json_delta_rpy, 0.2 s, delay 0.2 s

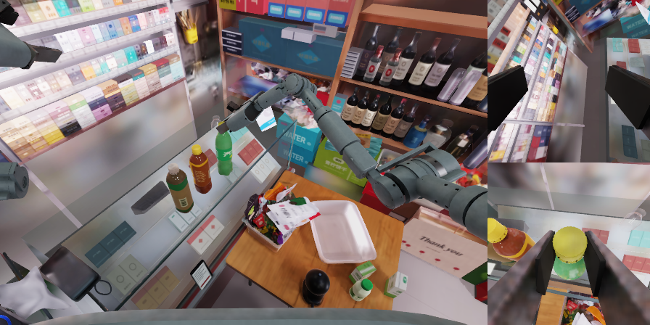R 705 69 630, 31 67 -68, 90 -44 -3, 30. L 531 420 977, 89 2 -45, -30 -70 -64, 88. Base. Camera 24 0 1125, 71 0 -70, -1 -100 0

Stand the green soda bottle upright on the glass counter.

{"right": {"position": {"x": 0.7, "y": -0.1, "z": 0.7}, "rotation": {"roll": -0.1, "pitch": -0.2, "yaw": 0.0}, "grip": 0.00}}
